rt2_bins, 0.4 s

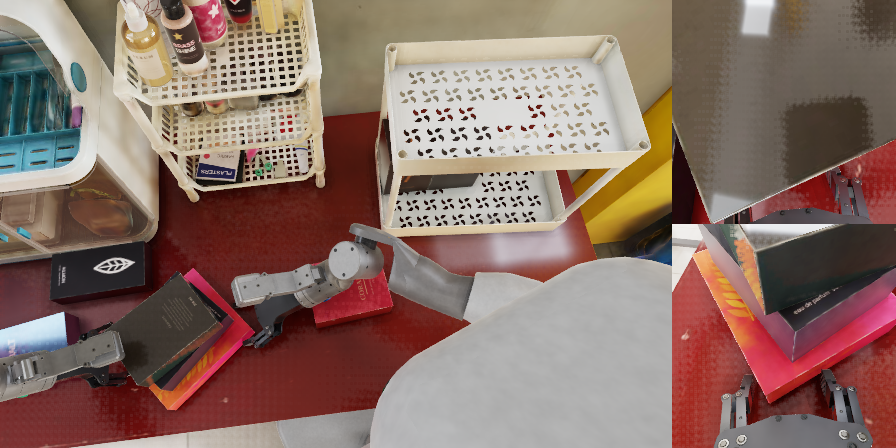R 338 164 22, 11 80 -59, 99 -13 1, 63. L 383 370 27, 7 -51 -86, -98 13 -15, 66. Camera 124 89 882, 34 -17 -93, -44 -90 0

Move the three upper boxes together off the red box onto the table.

0 126 120 126 125 130 127 38 131 139 130 131 129 130 38
